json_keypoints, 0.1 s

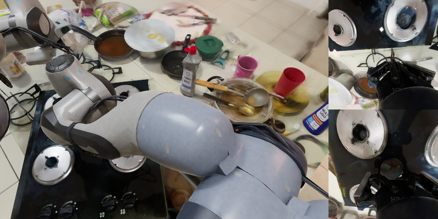R 495 254 58, -1 -1 -100, -32 95 -1, 79. L 745 410 99, 2 -12 -99, -11 99 -12, 4. Camera 148 2 748, 55 2 -84, 4 -100 0
{"right": {"points": [496.4, 255.4, 177.5, 510.8, 206.9, 57.9, 479.2, 300.8, 57.1]}, "left": {"points": [743.3, 424.6, 218.6, 743.8, 422.2, 98.0, 746.3, 398.6, 100.8]}}

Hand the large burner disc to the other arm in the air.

{"right": {"points": [496.6, 255.6, 177.5, 508.8, 214.1, 57.8, 481.7, 294.4, 57.2]}, "left": {"points": [744.0, 424.4, 212.4, 744.8, 420.4, 92.0, 747.0, 400.6, 94.4]}}
